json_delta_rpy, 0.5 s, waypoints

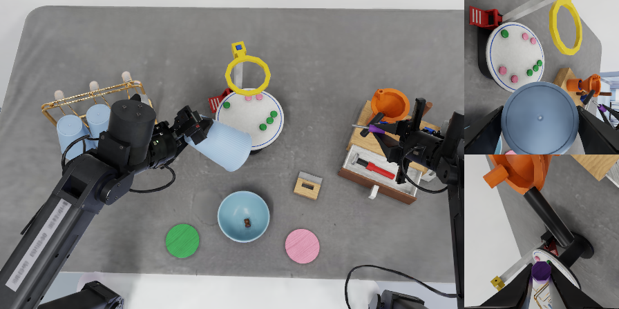R 360 -269 215, 63 51 -59, -71 8 -70, 13. L 311 90 304, 57 -53 -62, 17 -67 73, 61. Camera -2 2 976, 37 3 -93, 2 -100 -2

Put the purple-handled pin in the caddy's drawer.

{"right": {"position": {"x": -36.2, "y": -47.4, "z": -28.2}, "rotation": {"roll": -4.0, "pitch": 13.7, "yaw": -8.3}, "grip": 0.00}, "left": {"position": {"x": -35.6, "y": -49.9, "z": 17.8}, "rotation": {"roll": -16.0, "pitch": 1.5, "yaw": -3.1}, "grip": 0.21}}
